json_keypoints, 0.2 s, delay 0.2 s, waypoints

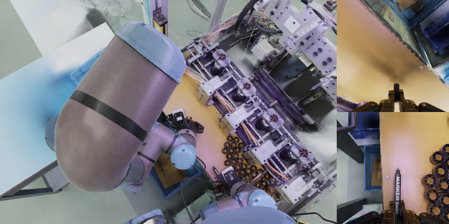R 346 -150 245, 3 21 -98, 100 -9 1, 10. L 380 134 254, 45 41 -80, -70 71 -3, 10. Camera 175 -14 1178, 16 23 -96, 83 -56 0
{"right": {"points": [342.7, -175.0, 362.4, 331.0, -148.4, 245.0, 360.9, -151.1, 245.3]}, "left": {"points": [326.2, 84.6, 349.1, 369.4, 144.3, 253.3, 390.3, 123.0, 254.1]}}

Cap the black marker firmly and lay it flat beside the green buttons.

{"right": {"points": [339.1, -156.8, 373.3, 340.5, -131.0, 255.7, 360.4, -132.2, 257.4]}, "left": {"points": [352.1, 87.5, 375.2, 368.4, 117.8, 259.8, 385.2, 107.1, 261.1]}}
